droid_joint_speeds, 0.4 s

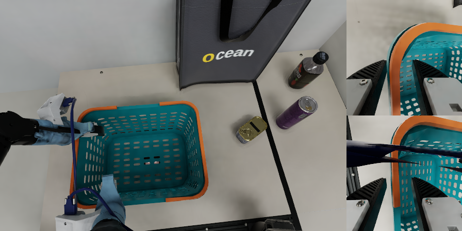R joints 80 104 -89 -19 64 -4, 138 120 135, 33 23 -92, 94 -3 33, 46. L joints -4 89 -65 -25 59 8, 328 184 116, 22 -38 -90, -3 -92 38, 45. Camera 120 -39 699, 38 -3 -92, -11 -99 -1

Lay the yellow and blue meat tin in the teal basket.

[0.01, -0.56, 0.15, -0.01, -0.04, 0.05, 0.10, 0.25, -0.61, -0.04, 0.10, 0.27, -0.04, 0.48]
